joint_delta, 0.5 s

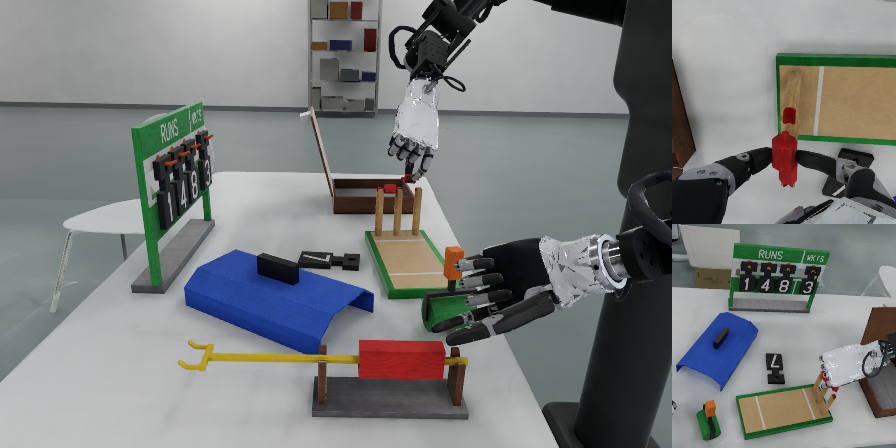R joints 97 -25 -37 77 -115 -22 28, 384 -83 125, 20 -6 -98, -19 98 -10, 14, tips -1 108 196, -2 157 203, -11 117 143, -31 122 144, -48 130 145. L joints -34 70 -1 -97 -148 5 25, 355 354 83, 79 32 -52, 9 -90 -42, 69, tips 25 85 198, 27 179 208, 31 119 145, 49 121 142, 66 128 140. Camera 427 808 370, 10 -93 -36, -99 -11 1

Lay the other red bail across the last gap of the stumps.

R501514481493509488491491t500499500i500501500r500500500 L500500500500500500500502t500500500i500500500l500500500
